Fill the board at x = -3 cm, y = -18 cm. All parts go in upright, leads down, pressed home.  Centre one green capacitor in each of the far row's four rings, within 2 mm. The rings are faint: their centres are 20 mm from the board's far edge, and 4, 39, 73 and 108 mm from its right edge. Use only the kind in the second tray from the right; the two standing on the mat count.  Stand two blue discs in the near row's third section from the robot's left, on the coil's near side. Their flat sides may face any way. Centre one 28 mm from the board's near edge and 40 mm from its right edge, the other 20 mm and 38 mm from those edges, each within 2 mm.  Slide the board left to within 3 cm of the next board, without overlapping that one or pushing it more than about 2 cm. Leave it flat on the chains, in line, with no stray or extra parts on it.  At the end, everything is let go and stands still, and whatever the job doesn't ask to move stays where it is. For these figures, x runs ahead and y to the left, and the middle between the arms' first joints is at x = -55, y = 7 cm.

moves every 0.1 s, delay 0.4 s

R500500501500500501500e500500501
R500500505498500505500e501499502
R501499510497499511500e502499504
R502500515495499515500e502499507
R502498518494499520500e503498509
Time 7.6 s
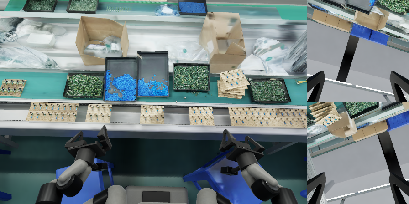C562 R580675313502539592407467516089e616722229 L452674316500537593405530488090e411721235

R503497522493500525500e503498510
R505499526492500528500e504498512
R507502530490501530500e504498513
R510504533488503532500e504498514
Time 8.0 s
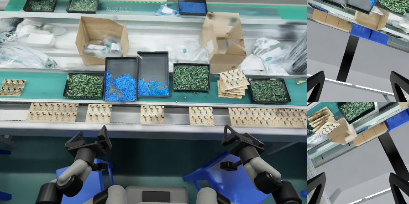C562 R582676320492545589419446520089e617722232 L452674316500537593405530488090e411721235

R511508536486505533500e504498514
R512514537485507533500e503498514
R513520538483509533500e503498514
R513527537481510532500e503498514
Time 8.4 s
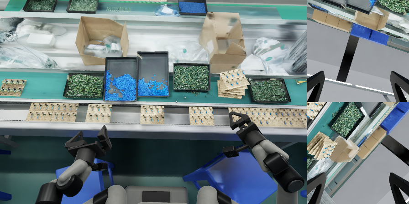C562 R585678332476550583446422532089e619721236 L452674316500537593405530488090e411721235

R512534535480511530500e502497514
R510540532478512528500e502497514
R509546528477512525500e501497514
R506548522477512522500e501497513
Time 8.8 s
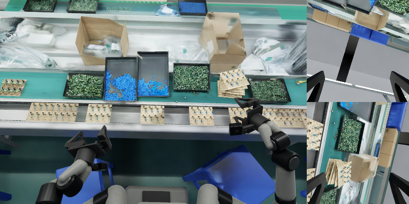C562 R591689348460555574493418557089e620721242 L452674316500537593405530488090e411721235

R503550516477513519500e501497512
R501550510477512516500e500497511
R499546504478511513500e500497510
R498541501480510511500e500497508
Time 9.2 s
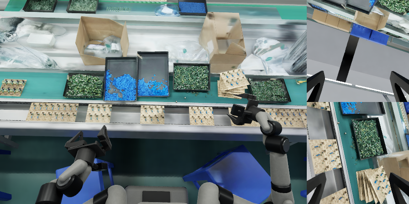C562 R595709359451561562532446578089e621720247 L452674316500537593405530488090e411721235

R497535498483508508500e500497507
R498529497487506506500e500498505
R499520497491505504500e500498503
R500512498494503502500e500498502
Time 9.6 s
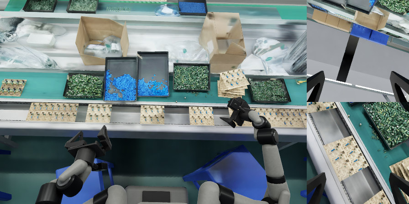C562 R594733361446570547554486583089e621719251 L452674316500537593405530488090e411721235

R501504500e500498502
R501499501
hold
hold
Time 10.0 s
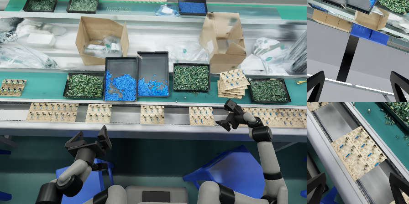C562 R593741360444572541559499581089e621719252 L452674316500537593405530488090e411721235

hold
R496498514501505501460
R490495528502510501460
R490490527504509501460
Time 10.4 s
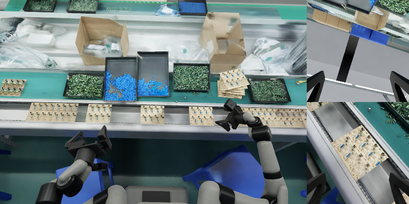C562 R593740360444572541559499581089e621718254 L452674316500537593405530488090e411721235

R488486528506511501465
R486493531505516501481
R478499532505516502495
R478496533506515502500
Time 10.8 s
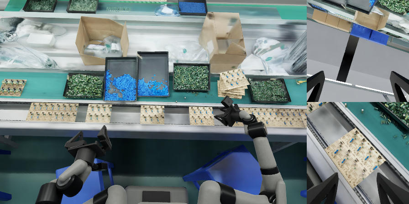C562 R590741367447571547566500575038e619719259 L452674316500537593405530488090e411721235

R484495525505511502500
R484498524504510501500
R483501528503513501500
R480501525503511502500
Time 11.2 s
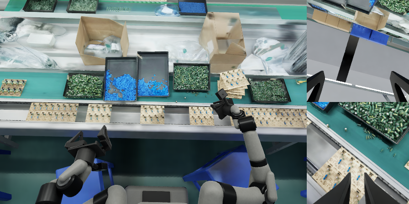C562 R583740379459567562582497558018e613725268 L452674316500537593405530488090e411721235

R479499525504511502500
R481501528504513501500
R479503525503511502500
R478503525503511502500
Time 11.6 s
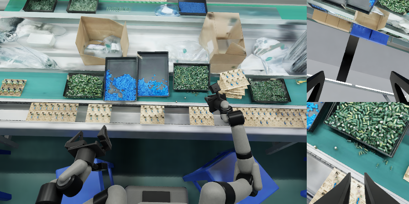C562 R576740390469563572591496542018e601733279 L452674316500537593405530488090e411721235

R480503528504514501500
R478503523503511501500
R477503523504511502500
R481502527505515501500
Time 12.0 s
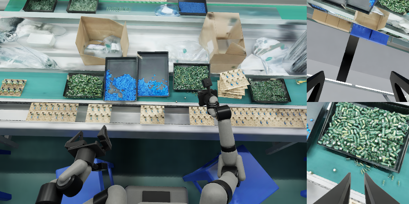C562 R571742399480560578596496527018e589738287 L452674316500537593405530488090e411721235

R482503520503511502500
R480503519503511502500
R485503522505515501500
R485504515503510502500e458499507
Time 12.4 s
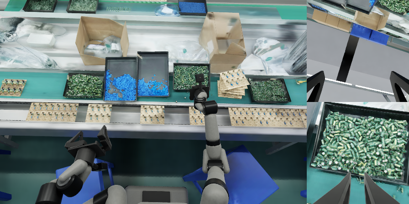C562 R564744410495556583600497508018e574740294 L452674316500537593405530488090e411721235

R487505511502507501500e461499504
R491508512502508502500
R486514511501507502500
R493509508501507501500
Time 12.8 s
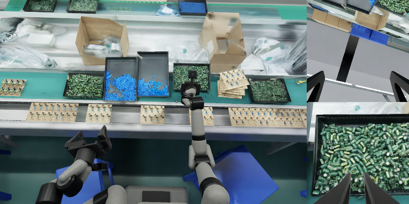C562 R556746417508552585600498492018e559739298 L452674316500537593405530488090e411721235

R499500506502505500500e479494502
R500502503e481499499
R496508501
R499512499
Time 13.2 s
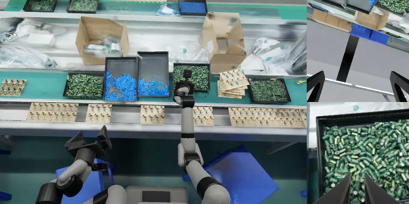C562 R553750421515551585598500483018e548738300 L452674316500537593405530488090e411721235

R504510499
R503510500e488502497
R503510500e486501497
R498508499
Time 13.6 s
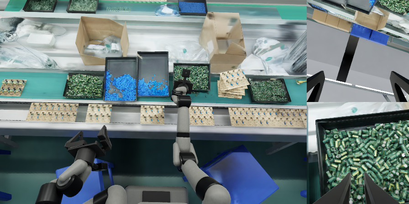C562 R552751422517550585598500481018e543737300 L452674316500537593405530488090e411721235

R497503500
hold
hold
hold
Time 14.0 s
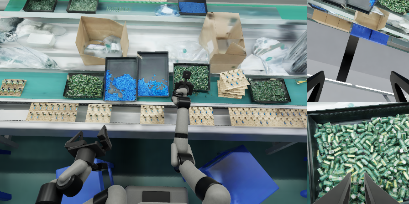C562 R553755422517551584598500480018e541738300 L452674316500537593405530488090e411721235

R501503501
R501507501
R502510500
R502510499
R502510499e493500499
R502509500e492500499
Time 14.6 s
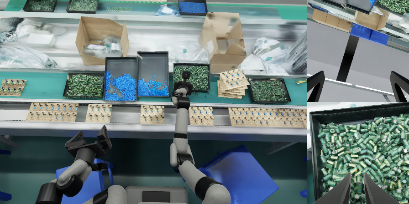C562 R553754422517549585598500480018e540738299 L452674316500537593405530488090e411721235

R498509499
R498506499
R500504500
R500503500
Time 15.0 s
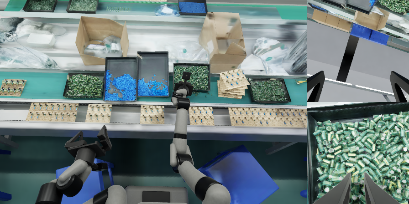C562 R554756422517549585598500480018e539738299 L452674316500537593405530488090e411721235

R501502500
hold
hold
hold
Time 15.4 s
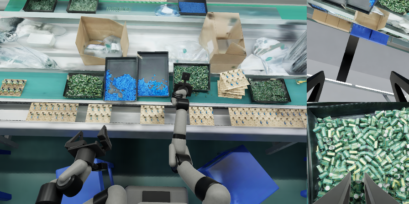C562 R553758422517550585598500480018e538738299 L452674316500537593405530488090e411721235

hold
R500501499
R500502499
hold
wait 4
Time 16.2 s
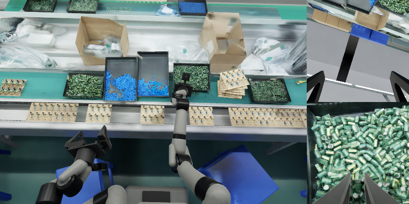C562 R553758422517550585598500480018e538738299 L452674316500537593405530488090e411721235

R500500500500500500495
R500501500500500500495
R501501500500501500493
R501500500500501500494
R501499500500500500495
R501500499500500500495
R500500500500500500495
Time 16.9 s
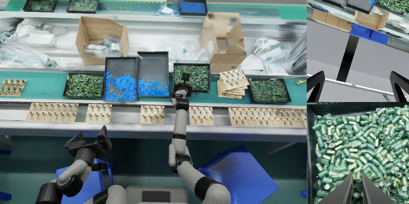C562 R553758422517550585598501481012e538738299 L452674316500537593405530488090e411721235

R500502499499500500495
R500500500500500500495
R500500500500500500506
R500496500
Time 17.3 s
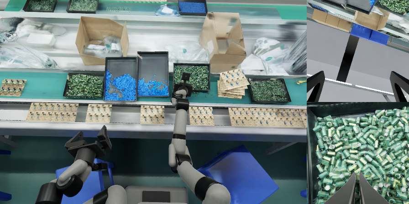C562 R553758422517549585598501480005e538738299 L452674316500537593405530488090e411721235

R500491500
R503484492496496497500
R507476486493491494500
R512478487493488491500
R515488488491488489500
R514492488491488489500
R514490488492488489500
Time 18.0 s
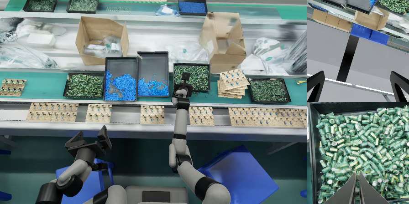C562 R552753419512555583599497487005e541739299 L452674316500537593405530488090e411721235

R515489488492487489500
R515490487491487489500
R516491486491487490500
R515491485491487490500
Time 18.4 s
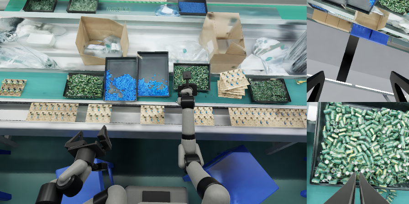C562 R556752413506565576598483507005e555739299 L452674316500537593405530488090e411721235

R517492484491487490500
R517493483491487490500
R517493482491488490500
R517494482491488490500
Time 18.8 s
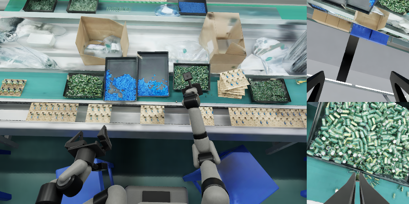C562 R561751406502575566592472528005e571732299 L452674316500537593405530488090e411721235

R517494482491487491500
R517494482491487491500
R517494482491487490500
R515495482491487490500
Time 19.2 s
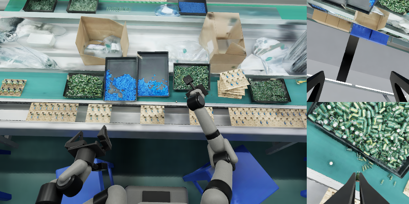C562 R566751398502584554580467549005e586721297 L452674316500537593405530488090e411721235

R515495481491487491500
R516496481490487491500
R515497481490487491500
R515497483491487491500
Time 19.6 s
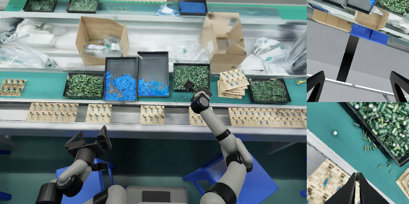C562 R571751390505591542564465568005e595708293 L452674316500537593405530488090e411721235

R517498483491488490500
R518498483491488489500
R516498484491488490500
R516498485491488490500
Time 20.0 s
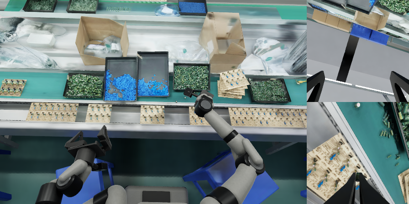C562 R574753382508595529545471584005e599697289 L452674316500537593405530488090e411721235

R516499486490488490500
R514500486490487490500
R513500487491487490500
R513501487490488490500
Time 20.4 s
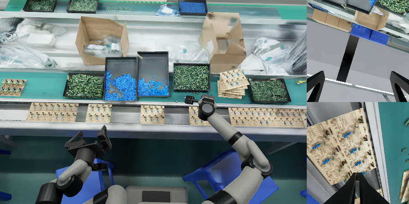C562 R579755374517597517525479594005e600691286 L452674316500537593405530488090e411721235

R513501488490488490500
R512501489491487490500e494486499
R510505490492489491500e493487499
R508504494494493493500
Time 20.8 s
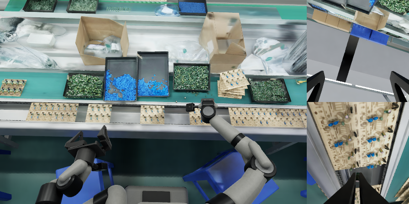C562 R583757368527596507504492600005e600686284 L452674316500537593405530488090e411721235

R501504496496493496500
R501504495496494497500
R502504497498497498500
R501504499e495495502
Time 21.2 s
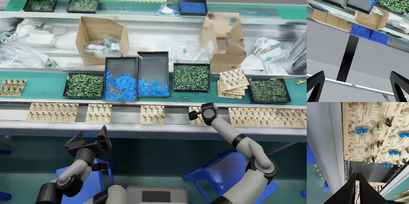C562 R588760363538592500490504599005e599683283 L452674316500537593405530488090e411721235

R501506500e494495503
R499503503
R496501504
R497503503
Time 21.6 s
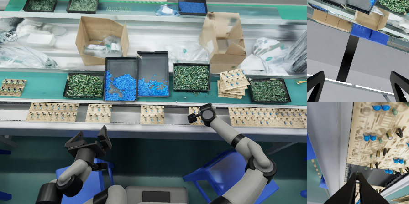C562 R590764361542591498486509599005e598683284 L452674316500537593405530488090e411721235

R498502502
hold
hold
hold
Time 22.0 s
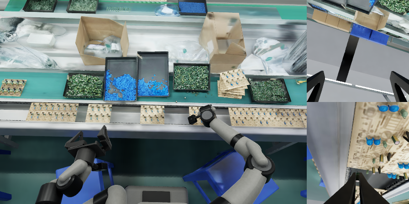C562 R589765362541591499485508599005e598683284 L452674316500537593405530488090e411721235

R499503501
R499506500
R499509499
R500509499
R500506500
R500505500
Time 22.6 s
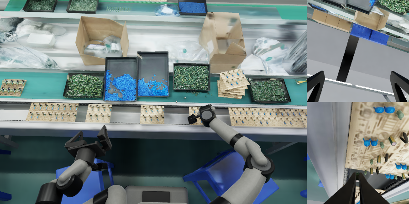C562 R589765362541591499485508599005e597683285 L452674316500537593405530488090e411721235

R500503501
Re496497502
Re496496501
hold
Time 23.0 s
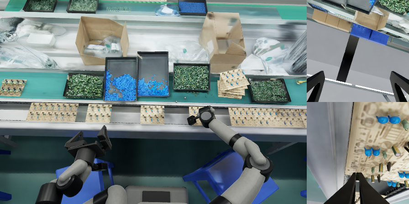C562 R589768362541591499485508599005e597684285 L452674316500537593405530488090e411721235

hold
hold
R500500500500500500514
R500500500500500500513
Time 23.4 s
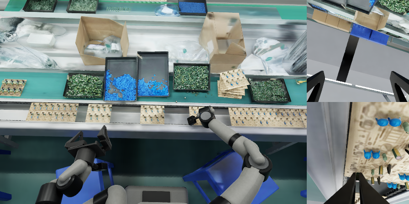C562 R589769362541591499485508599005e596684286 L452674316500537593405530488090e411721235

R501499500501500504509
R501497501502500509500
R505496501502501511500
R508498499502502510500
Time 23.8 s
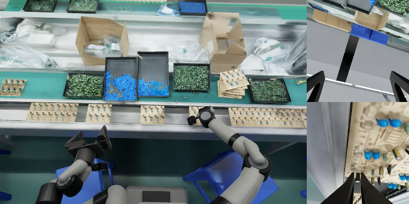C562 R589769362541591499485508599017e597684285 L452674316500537593405530488090e411721235

R505501497501501506500
R502500498
hold
hold
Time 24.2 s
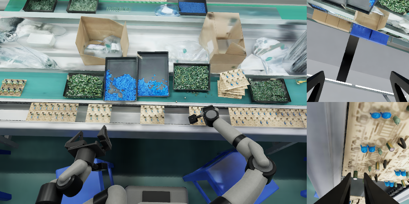C562 R589768363529596502485503599018e599683283 L452674316500537593405530488090e411721235

hold
R500499500501500507500
R503498500501500512500
R509498499501501507500
R507501498
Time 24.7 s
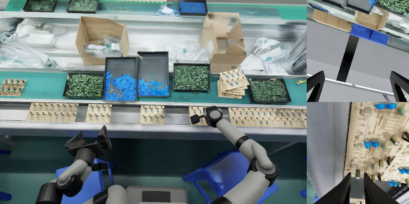C562 R590768362528596502485503599018e601683281 L452674316500537593405530488090e411721235

R502502499
hold
hold
hold
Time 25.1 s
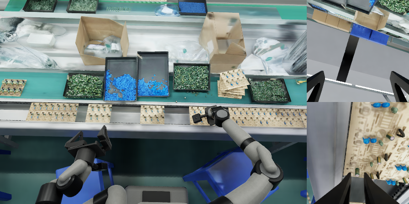C562 R590767362517598503484499599018e603683279 L452674316500537593405530488090e411721235

R501500500500501500495
R501500500500500500495
R501500500500500500493
R500500500500500500495
R500500500500500500495
R500500500500500500495
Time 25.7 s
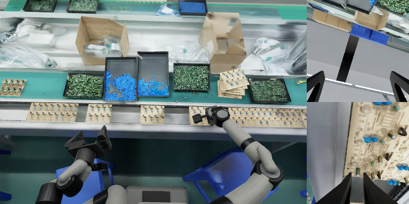C562 R590767362517598503484499599013e603683279 L452674316500537593405530488090e411721235

hold
hold
hold
R501492503500501500506
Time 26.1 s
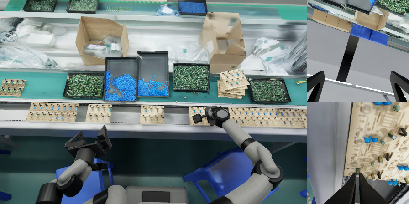C562 R590767362517598503484499599005e603683279 L452674316500537593405530488090e411721235

R501483505
R504477517499505502500
R505475528499507503500
R504481528500507502500
R499495522498505502500
R499503521498504502500
R501506517498504501500
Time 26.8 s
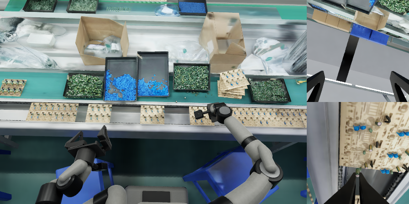C562 R593760369515599503492498600005e601683281 L452674316500537593405530488090e411721235

R500506513498503500500
R500503511498502500500
R500502509
R500501506499501500500
